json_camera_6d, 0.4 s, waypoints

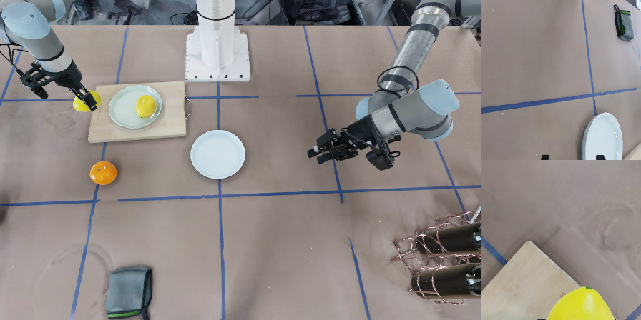R -506 -190 869, -6 42 90, -75 -62 24, 61. L 214 -10 738, -70 40 59, -71 -33 -62, 46. Camera 825, 5 -42 -91
{"right": {"position": [-0.506, -0.190, 0.869], "rotation": [-0.662, 0.662, -0.350, -0.747, -0.619, 0.243], "gripper": 0.061}, "left": {"position": [0.214, -0.010, 0.738], "rotation": [0.055, 0.852, -0.521, -0.711, -0.333, -0.620], "gripper": 0.046}}

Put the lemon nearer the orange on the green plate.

{"right": {"position": [-0.415, -0.218, 0.904], "rotation": [-0.204, 0.882, -0.424, -0.978, -0.203, 0.049], "gripper": 0.021}, "left": {"position": [0.213, -0.010, 0.738], "rotation": [0.050, 0.856, -0.515, -0.715, -0.329, -0.617], "gripper": 0.046}}
